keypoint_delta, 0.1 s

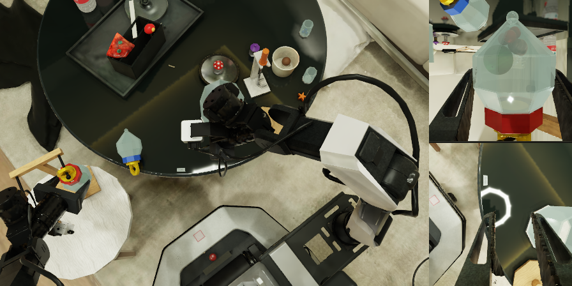R -24 777 239, -57 82 9, -2 -12 99, 30. L -346 849 165, 23 57 79, -96 0 28, 66. Camera 992, 0 96 29, 100 0 0

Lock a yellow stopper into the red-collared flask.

R500500500500500505500501496 L500505501515500495487501503
